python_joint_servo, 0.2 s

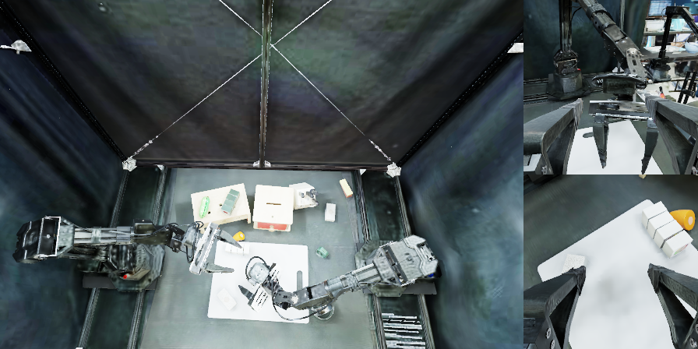R joints 20 13 18 -67 38 105, -59 43 125, 35 70 -62, 83 -54 -14, 61. L joints 13 -23 55 46 -44 -41, -21 74 283, -30 -95 3, -95 30 7, 61. Camera -168 8 1128, 45 -1 -89, 2 -100 2
right.servo_j([0.341, 0.233, 0.313, -1.161, 0.670, 1.830])
right.gripper.move(0.061)
left.servo_j([0.228, -0.408, 0.952, 0.799, -0.776, -0.717])
left.gripper.move(0.061)

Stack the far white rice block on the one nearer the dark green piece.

right.servo_j([0.388, 0.361, 0.120, -0.995, 0.798, 1.729])
left.servo_j([0.248, -0.501, 0.915, 0.898, -0.709, -0.845])
